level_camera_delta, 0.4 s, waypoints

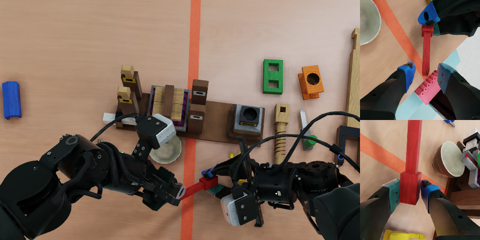R 53 878 155, -84 53 14, -24 -58 78, 19. L -12 824 135, 63 78 -5, 65 -56 -52, 24. Camera 914, 0 96 29, 100 0 0

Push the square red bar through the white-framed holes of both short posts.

R500500500500500500497 L495493499499500500503
